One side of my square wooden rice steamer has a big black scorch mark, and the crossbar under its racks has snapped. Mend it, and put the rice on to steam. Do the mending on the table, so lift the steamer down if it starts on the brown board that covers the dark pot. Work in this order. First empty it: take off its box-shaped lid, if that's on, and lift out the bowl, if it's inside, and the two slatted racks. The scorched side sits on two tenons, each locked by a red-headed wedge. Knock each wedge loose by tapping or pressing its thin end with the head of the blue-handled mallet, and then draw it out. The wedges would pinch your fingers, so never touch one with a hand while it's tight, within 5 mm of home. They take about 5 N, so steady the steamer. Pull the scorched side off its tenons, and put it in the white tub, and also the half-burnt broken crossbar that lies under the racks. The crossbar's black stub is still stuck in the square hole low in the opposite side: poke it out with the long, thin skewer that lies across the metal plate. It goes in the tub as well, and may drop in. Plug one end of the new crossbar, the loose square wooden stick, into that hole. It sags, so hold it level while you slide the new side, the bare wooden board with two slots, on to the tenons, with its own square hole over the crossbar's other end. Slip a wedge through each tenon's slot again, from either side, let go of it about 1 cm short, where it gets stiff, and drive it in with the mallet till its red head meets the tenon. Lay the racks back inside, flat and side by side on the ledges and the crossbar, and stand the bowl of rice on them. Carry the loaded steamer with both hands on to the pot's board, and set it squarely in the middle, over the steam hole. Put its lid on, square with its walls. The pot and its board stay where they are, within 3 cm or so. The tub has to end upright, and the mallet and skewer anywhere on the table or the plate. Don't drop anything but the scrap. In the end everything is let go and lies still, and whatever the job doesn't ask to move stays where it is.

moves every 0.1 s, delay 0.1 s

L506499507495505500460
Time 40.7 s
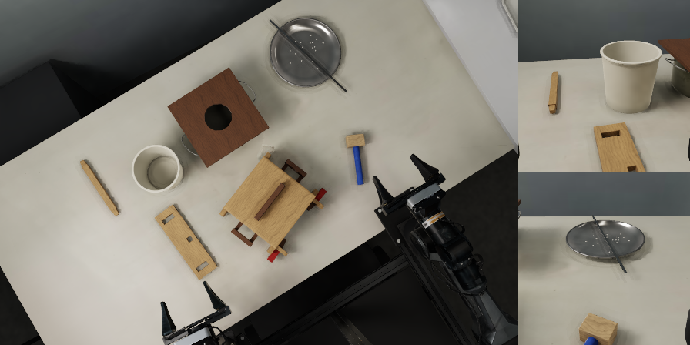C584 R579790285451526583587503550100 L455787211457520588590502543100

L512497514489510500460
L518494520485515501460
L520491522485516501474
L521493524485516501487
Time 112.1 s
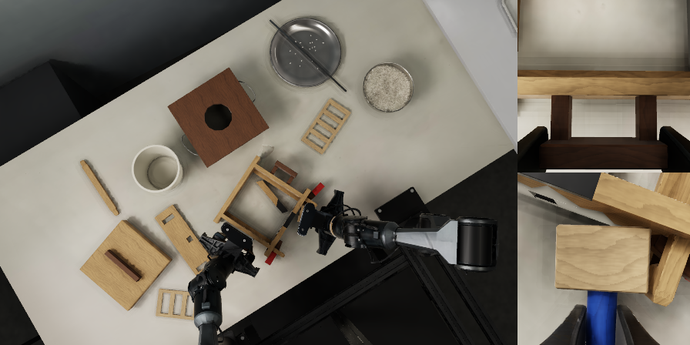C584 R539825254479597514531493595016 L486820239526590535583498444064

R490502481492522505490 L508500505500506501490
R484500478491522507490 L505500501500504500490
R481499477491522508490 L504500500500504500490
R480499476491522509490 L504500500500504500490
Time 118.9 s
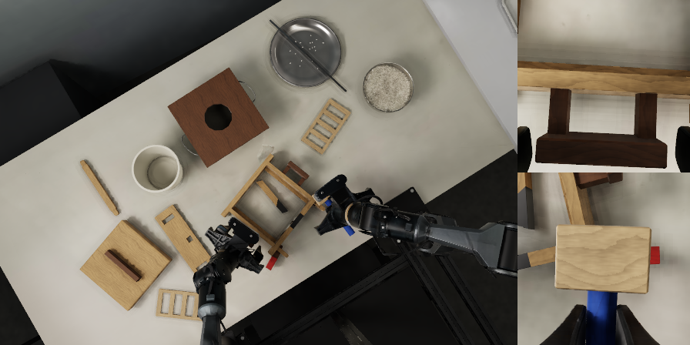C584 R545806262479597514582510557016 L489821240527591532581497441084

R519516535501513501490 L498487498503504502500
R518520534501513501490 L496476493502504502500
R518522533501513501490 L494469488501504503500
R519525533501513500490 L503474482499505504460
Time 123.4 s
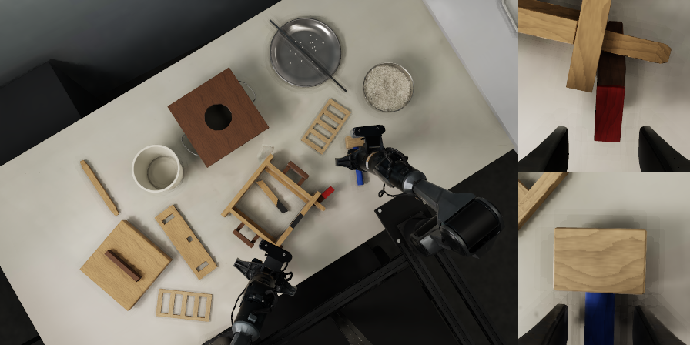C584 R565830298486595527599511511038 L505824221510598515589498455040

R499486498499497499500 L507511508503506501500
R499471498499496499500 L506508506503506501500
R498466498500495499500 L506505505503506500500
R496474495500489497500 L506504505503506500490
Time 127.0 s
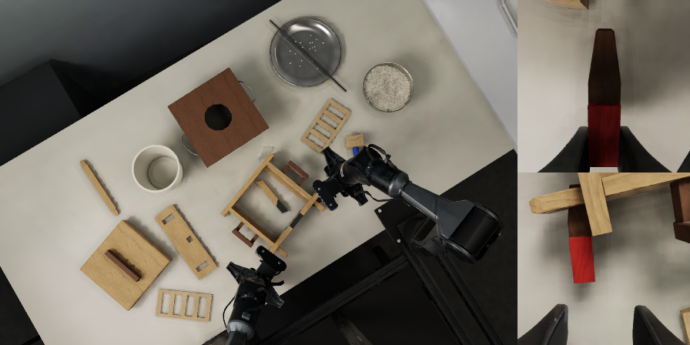C584 R548815277489599494439498579038 L497826213504600501581497441015

R495496490497480499500
R495496491498484499500
R497497493498490500500
R498498495498496500500
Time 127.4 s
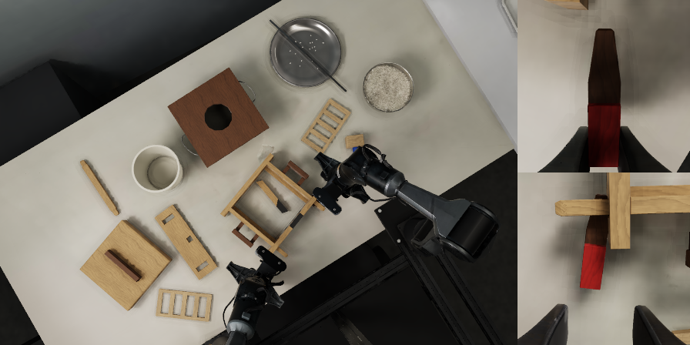C584 R547814276491599492426499568038 L497826213504600501580497441015

R499498496498497500500
R499498496
R499498496
R499498497
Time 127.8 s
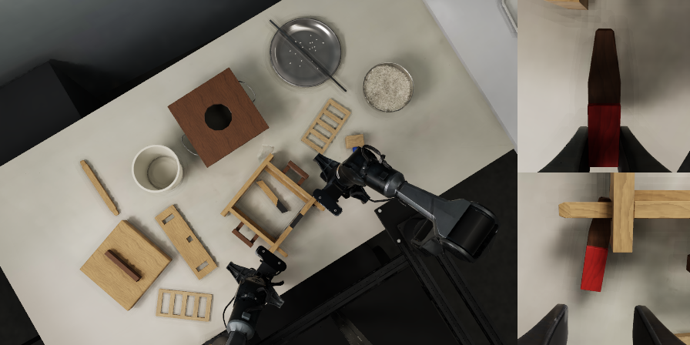C584 R547814275491599492425498566038 L497826213504600501580497441015

R499498497
R498499497
R498499498
R498499498
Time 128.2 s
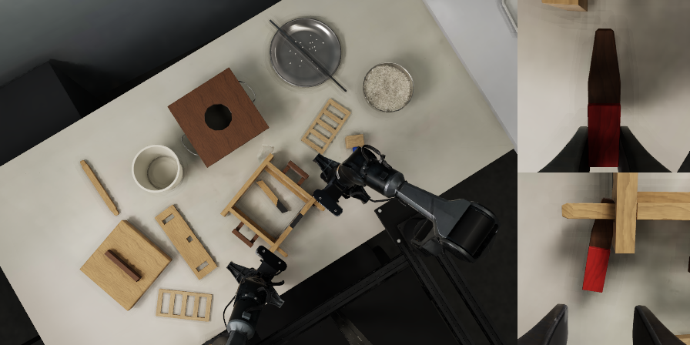C584 R547814275491599491424499565038 L497826213504600501580497440015

R498499498
R498499498
R498499498
R499499498
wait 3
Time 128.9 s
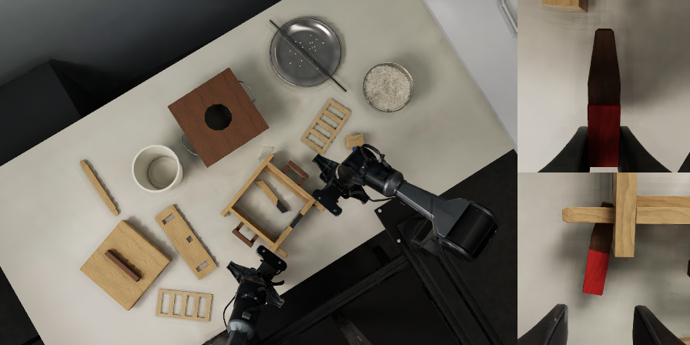C584 R547814275491599490424500565038 L497826214504600501580497440015

hold
R503506498497508502500 L487502497500506500490
R506513496495515505500 L474503494500513500490
R504527495496514504500 L465505491501518500490
R498536497499509503500 L464506487501519499490
R496529499501504502500 L475504489500513499490
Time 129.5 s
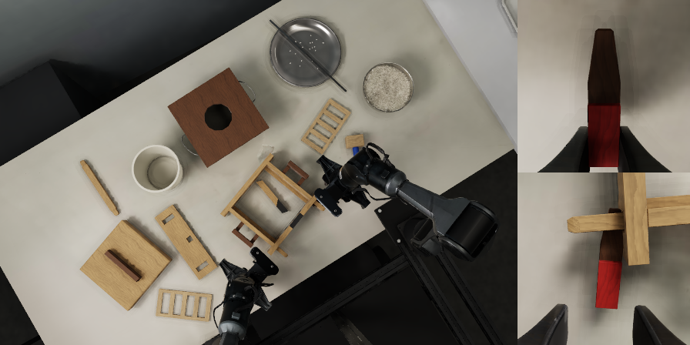C584 R548819272487598486431502573038 L490827213504600501570498429015

R497523500 L485509491500508499490
R498517499 L491515493500504499490
R500514498 L495515493
R500511499 L497512494
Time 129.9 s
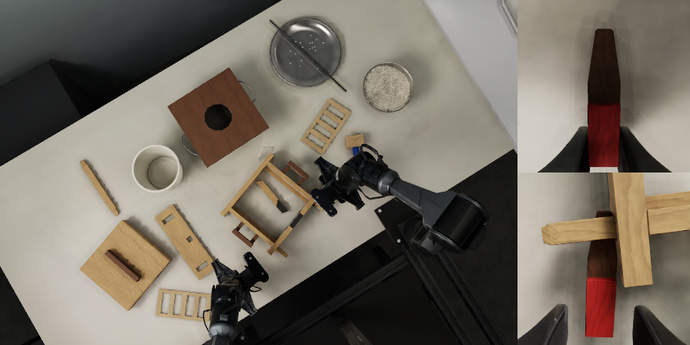C584 R546826272486598486433500574038 L484829212505600502561498421015

R501507499500501500492 L499507494
R502505500500501500492 L499505494
R502504499500501500475 L499503494
R502504499501500500478 L499503493
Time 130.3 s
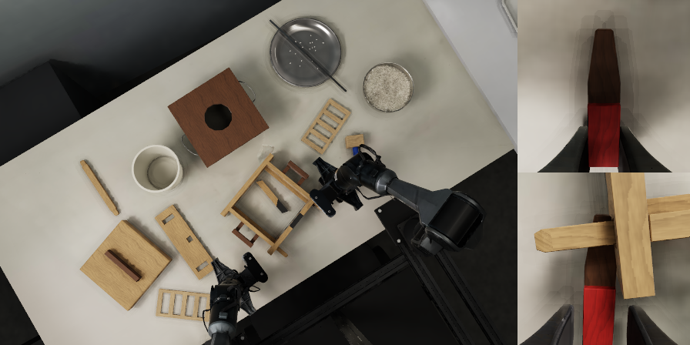C584 R546827272485598486433500574025 L484831212506600503560499420015

R503504499501500500490 L500503493
R503503500501501500494 L500503493
R503503500501501500494 L500503493
R503503500501501500494 L500503493498498499490
R502501501504497497490 L500503493498498499490
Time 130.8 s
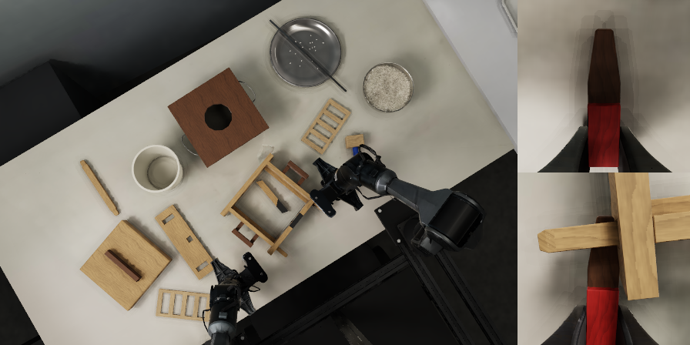C584 R546827272485598486433501574016 L484831212506600503560499420015

R501499502507494494490 L500502495
R501496504509491491490 L499502496
R501495505510490490490 L499502496
R505498508507494493490 L499502496
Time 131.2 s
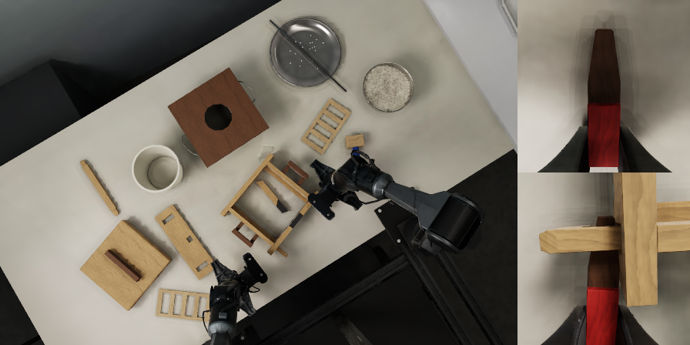C584 R545826272491599492428499569015 L484831211506600502560498420015

R509500512504497495490 L500502496
R512501515502499497490 L500502495
R515501518 L500502495
R512502514 L500501496
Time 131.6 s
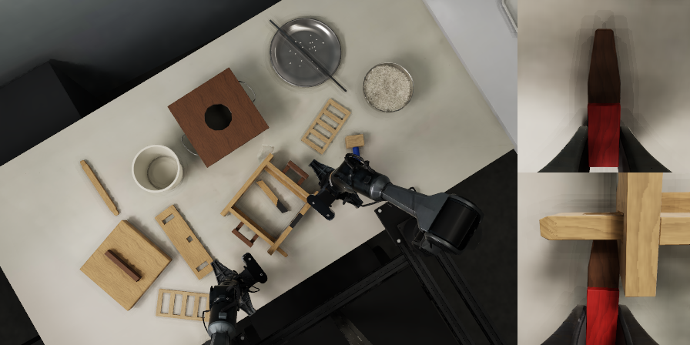C584 R547826274495600495425499566016 L484831211506600502560498420015

R512501513 L500501496
R511501511 L500501496
R511501511 L500501496
R511501509 L500501496
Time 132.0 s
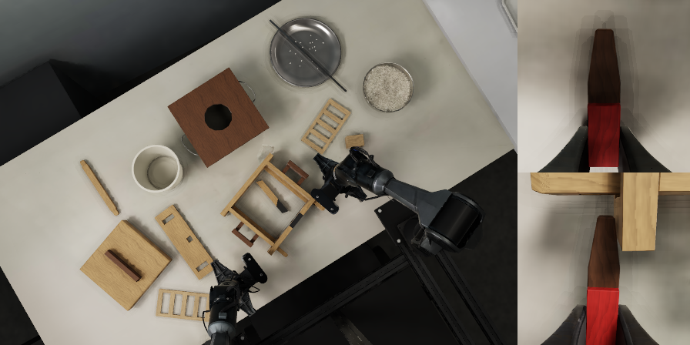C584 R549826278495600496425499566016 L484832211506600502560498420015

R511500509 L500501496
R511500508 L500501496
R510500507 L500501496
R509501505 L500501497
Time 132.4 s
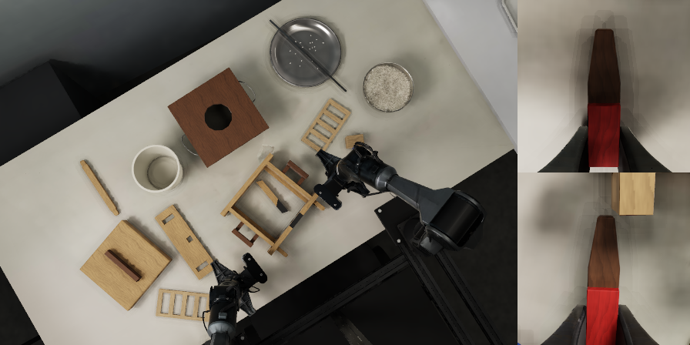C584 R551826281495600497425498566016 L484832211506600502561498421015

R507501503 L500501497
R506501502 L500501497
R506501501 L500501497
R506501501 L500501497
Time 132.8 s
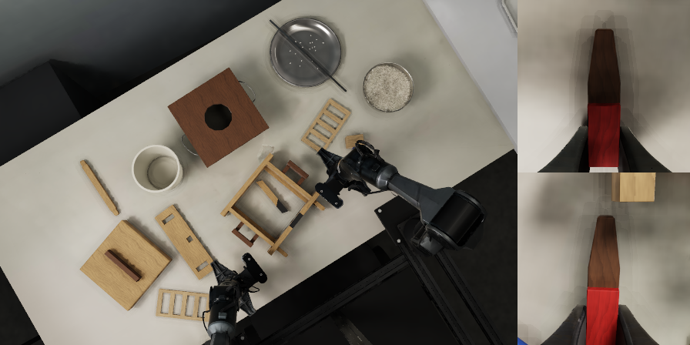C584 R551826282495600497425498566016 L484832211506600502561498421015

R506501501 L500501497
R506501501 L500501497
R506501501 L500501498
R505500501 L500501498
R503500500 L500501498
L499501498
L499501498
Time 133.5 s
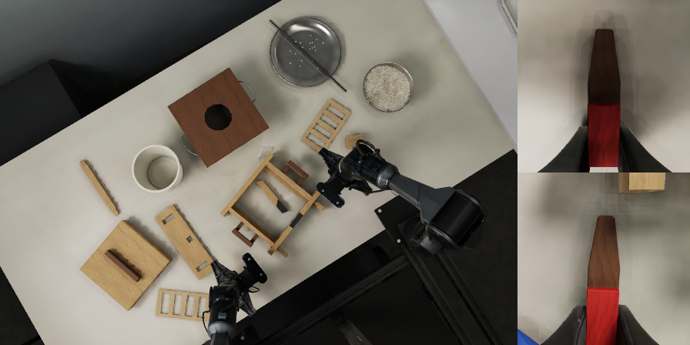C584 R552826282496600496425499566016 L484832211506600502561498421015

L500501498
L500501498
L500501498
R503500497500508500490 L499501498499500501519
R506500493500515500490 L499501498499500501519
R507500490500522501490 L499500499500500500514
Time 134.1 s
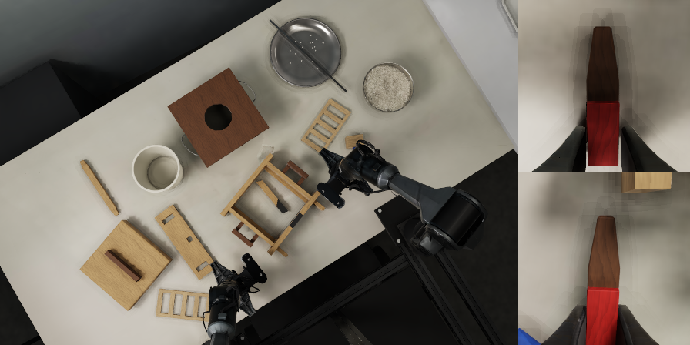C584 R553826281497600496427501568016 L484832210507600502562497421026

R505499490501524502490 L499499503
R502499491502522503490 L499484503
R500499492502521503490 L500469502
R498499494502516503490 L500466503
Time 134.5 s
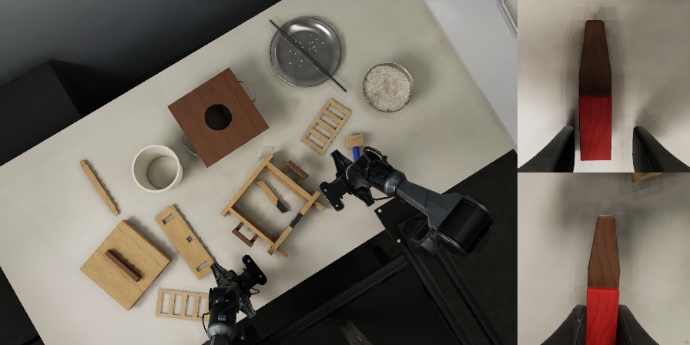C584 R557826277498600496445502584016 L484830209507600501562496422033

R498499493502518503490 L499475506
R499499491502520503490 L498486507
R501499490501523504490 L498492508
R502499490501524504490 L498493509503501502500
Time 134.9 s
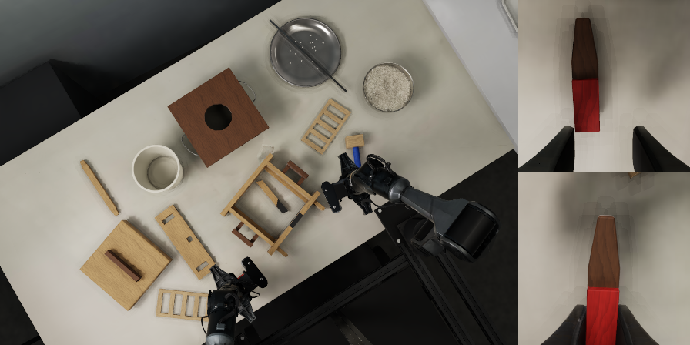C584 R559827274497600497463501593016 L484825208508600499562495422033

R502499490501524504490 L498493510503501501500
R502499491501524504490 L498493510503500501500
R502499491501524504490 L498493510503501501500
R502500491501524504490 L498493509503501501500
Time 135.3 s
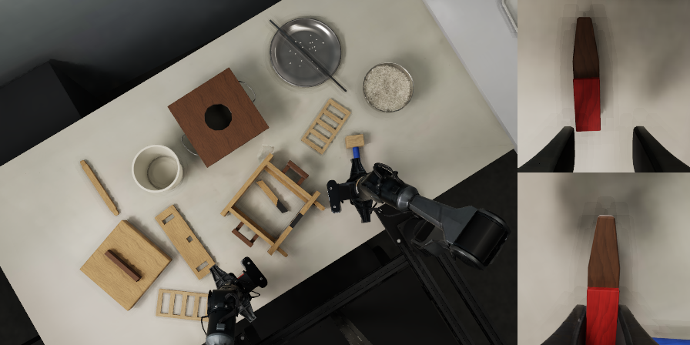C584 R562827270496600499488501599016 L484825208507600499562495422033

R502500491501524504490 L498493509503501501500
R503500491501524504490 L498493509503501501500
R503500492501524504490 L498493509503501501500
R503500492501524504490 L498493509503501501500
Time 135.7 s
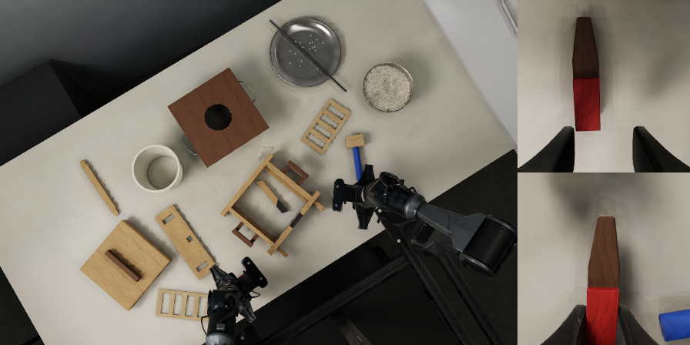C584 R565827266495600500515501599016 L484824208507600499562495422033

R500500496502516504490 L499495508503501501500
R498503499502510503490 L499497505
R496505501502506503490 L499499502
R495506501502505503490 L500499502
